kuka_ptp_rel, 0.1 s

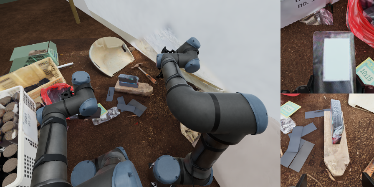R joints -96 -102 -95 -66 123 -78, 585 -230 254, 15 54 -83, 96 -27 0, 88. L joints -68 -67 -130 -67 104 -66, 334 255 193, 0 27 -96, 100 -3 -1, 66. Camera -106 -62 919, 62 -4 -79, -7 -100 0

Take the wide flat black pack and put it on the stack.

R: PTP_REL {A1 2.00, A2 2.25, A3 -3.48, A4 3.76, A5 1.36, A6 3.09}
L: PTP_REL {A1 -2.97, A2 -3.50, A3 2.99, A4 0.24, A5 0.32, A6 -1.07}
L: GRIP(25.2)
